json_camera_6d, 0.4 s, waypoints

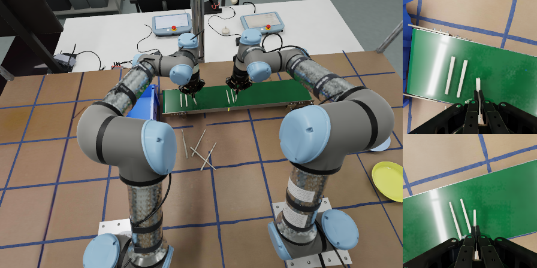R 181 -216 1034, 1 46 89, 99 13 -8, 4. L -44 -197 1029, 2 47 88, 94 -31 15, 5. Camera 946, -2 -46 -89
{"right": {"position": [0.181, -0.216, 1.034], "rotation": [0.155, -0.879, 0.451, 0.988, 0.131, -0.083], "gripper": 0.004}, "left": {"position": [-0.044, -0.197, 1.029], "rotation": [-0.343, -0.828, 0.444, 0.939, -0.310, 0.147], "gripper": 0.005}}

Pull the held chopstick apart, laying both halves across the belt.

{"right": {"position": [0.186, -0.223, 1.051], "rotation": [-0.007, -0.888, 0.459, 1.000, -0.013, -0.010], "gripper": 0.000}, "left": {"position": [-0.051, -0.202, 1.047], "rotation": [-0.187, -0.867, 0.462, 0.982, -0.173, 0.073], "gripper": 0.000}}
